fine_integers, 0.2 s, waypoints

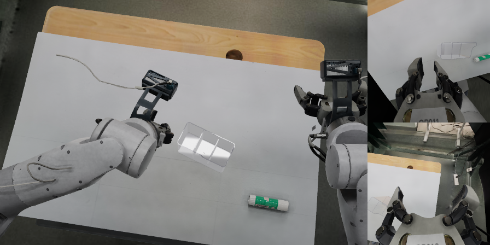R 557 -250 247, 81 11 -58, 15 -99 2, 126. L 443 94 174, 45 -15 -88, -29 -96 1, 26. Camera 175 -1 1158, 27 4 -96, 14 -99 0
55736,-25025,24735,-27359,-2137,-14214,12620,44332,9436,17417,29386,-4358,7313,2635

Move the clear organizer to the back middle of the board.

55736,-25025,24735,-27359,-2137,-14214,12620,44207,5187,14312,29733,-4765,6414,2571
